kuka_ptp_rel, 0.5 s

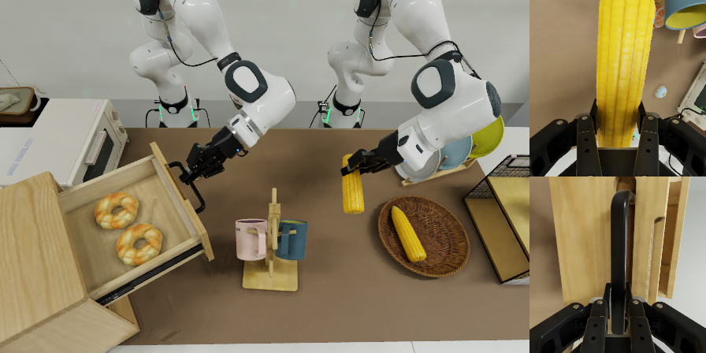R joints 42 15 -7 -100 -64 98 24, 625 -204 266, 50 -76 -41, 22 -34 91, 18. L joints -21 12 19 -93 -39 95 -6, 595 225 249, -10 -57 -81, 25 -81 54, 42. Camera 1072 -31 892, -59 3 -81, 2 100 2

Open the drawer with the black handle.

R: PTP_REL {A1 0.38, A2 0.35, A3 0.20, A4 0.41, A5 0.08, A6 -0.90, A7 -0.01}
R: GRIP(0.2)
L: PTP_REL {A1 -0.07, A2 1.71, A3 -2.15, A4 2.77, A5 -7.60, A6 -3.43, A7 -3.78}
L: GRIP(3.2)
